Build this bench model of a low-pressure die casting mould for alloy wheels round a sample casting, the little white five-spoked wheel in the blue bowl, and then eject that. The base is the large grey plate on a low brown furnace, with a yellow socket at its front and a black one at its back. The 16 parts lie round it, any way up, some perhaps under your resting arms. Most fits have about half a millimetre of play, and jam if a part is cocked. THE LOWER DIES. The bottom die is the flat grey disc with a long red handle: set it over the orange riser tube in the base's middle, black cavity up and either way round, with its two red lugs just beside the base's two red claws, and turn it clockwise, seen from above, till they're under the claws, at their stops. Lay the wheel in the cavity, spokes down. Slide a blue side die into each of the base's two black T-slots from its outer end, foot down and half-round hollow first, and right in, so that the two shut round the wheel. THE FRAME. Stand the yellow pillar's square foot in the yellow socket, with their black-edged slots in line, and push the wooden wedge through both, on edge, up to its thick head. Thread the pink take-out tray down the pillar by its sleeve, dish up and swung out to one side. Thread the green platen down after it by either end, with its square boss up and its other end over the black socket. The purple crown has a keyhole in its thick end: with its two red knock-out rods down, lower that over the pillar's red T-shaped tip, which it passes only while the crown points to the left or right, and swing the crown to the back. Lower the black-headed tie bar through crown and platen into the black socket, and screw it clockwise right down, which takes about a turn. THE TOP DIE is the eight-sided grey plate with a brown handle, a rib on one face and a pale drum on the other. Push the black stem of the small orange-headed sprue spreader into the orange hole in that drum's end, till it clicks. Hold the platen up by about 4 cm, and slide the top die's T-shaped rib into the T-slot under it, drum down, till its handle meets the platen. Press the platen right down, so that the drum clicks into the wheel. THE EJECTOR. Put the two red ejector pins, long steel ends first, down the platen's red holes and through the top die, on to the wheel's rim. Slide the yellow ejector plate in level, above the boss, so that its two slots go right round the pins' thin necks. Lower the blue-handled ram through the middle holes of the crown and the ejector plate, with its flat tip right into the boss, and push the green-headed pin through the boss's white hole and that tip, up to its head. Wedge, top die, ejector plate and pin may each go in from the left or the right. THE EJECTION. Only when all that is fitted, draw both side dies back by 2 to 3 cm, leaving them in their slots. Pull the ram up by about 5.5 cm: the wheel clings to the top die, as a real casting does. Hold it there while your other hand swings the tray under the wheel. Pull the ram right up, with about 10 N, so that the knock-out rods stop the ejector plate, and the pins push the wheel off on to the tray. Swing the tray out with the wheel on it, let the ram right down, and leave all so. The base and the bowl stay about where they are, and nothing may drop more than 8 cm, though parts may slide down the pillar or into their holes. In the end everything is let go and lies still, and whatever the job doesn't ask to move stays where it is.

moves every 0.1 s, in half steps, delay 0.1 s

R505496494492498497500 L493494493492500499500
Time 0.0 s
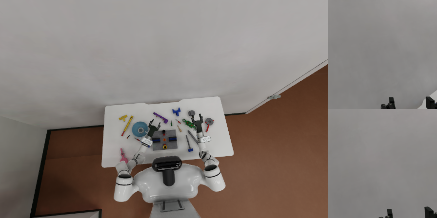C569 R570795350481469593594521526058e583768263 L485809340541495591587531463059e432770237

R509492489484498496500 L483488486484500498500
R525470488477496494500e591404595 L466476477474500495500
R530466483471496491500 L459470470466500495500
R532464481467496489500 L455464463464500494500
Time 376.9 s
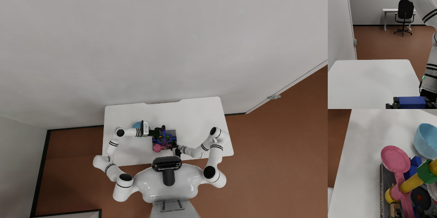C569 R514833290444579526489462592030e587730296 L503778305586550506508499400044e409749254

L502492498
L504492498
L504494498
L502496500
hold
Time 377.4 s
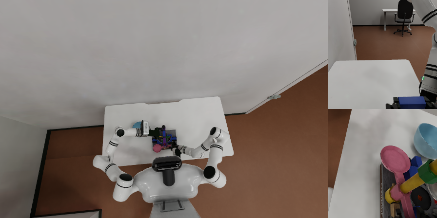C569 R514833290444579526489462592030e587730296 L504777305586550506507500400044e409749254

hold
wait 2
R501502492496504502500
R502504484494506501500
R502504482490512503500
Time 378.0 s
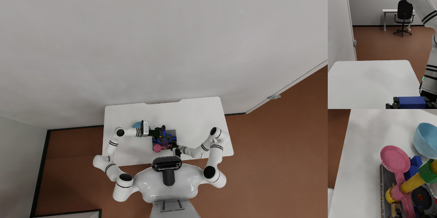C569 R515833290444579525490464593030e588731296 L504777305586550506507500400044e409749254

R502500482483518504500
R500498482480522504500
R500498484477522506500
R500498484477524506500
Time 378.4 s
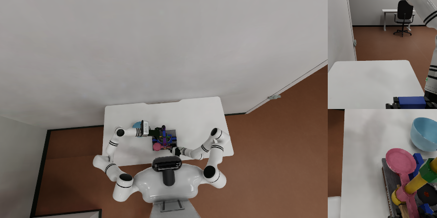C569 R514833286445580523504476597030e589732295 L504777305586550506507500400044e409749254

R502500484478524504500
R498498484477524506500
R497498486477524506500
R497498486477524506500
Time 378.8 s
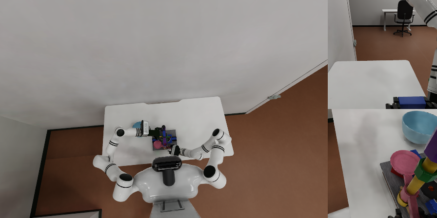C569 R513833282445582518525495597030e592733293 L504777305586550506507500400044e409749254

R495498487479524506500
R495498487477524506500e494498503
R495498487477524506500e489494507
R489498489479520506500
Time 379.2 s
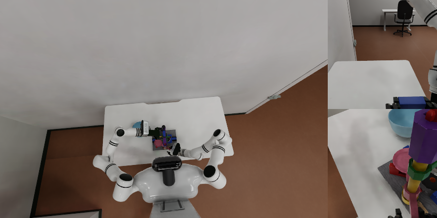C569 R512833280445582515542512590030e593734293 L504777305586550506507500400044e409749254

R487498489479522506500
R491500491477524506500
R491500489477524506500e491496505
R491500493478524504500e485492509
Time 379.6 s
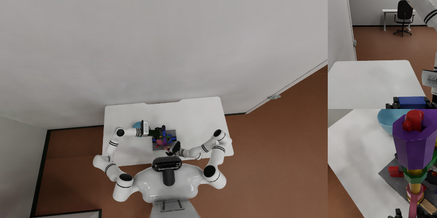C569 R510833277443582511557530576030e593734292 L504777305586550506507500400044e409749254

R486498497481520506500
R486500497479522506500
R490502495477524506500e491496505
R488500497477524506500e485494509
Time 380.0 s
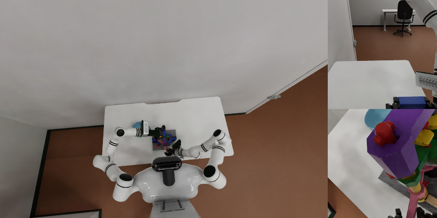C569 R508833276441581508568544559030e592734293 L504777305586550506507500400044e409749254

R484498496481518506500
R490500499490512503500
R492502497488514503500
R488500497482520504500e489496505
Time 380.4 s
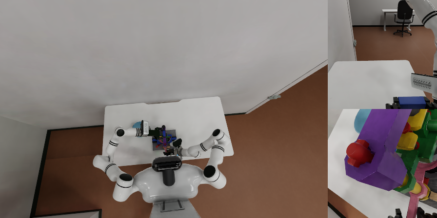C569 R505832276440580506572551547030e591734293 L504777305586550506507500400044e409749254

R492500499488512503500e483490512
R492498501496502502500
R492498501494508503500
R496500500496506502500
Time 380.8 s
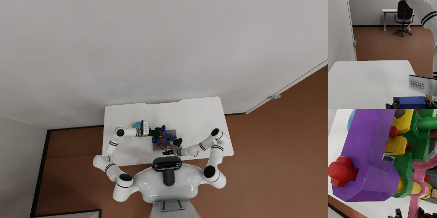C569 R503832276438578505575557534030e589733294 L504777305586550506507500400044e409749254

Re491494505
Re489492507
R498498504
hold
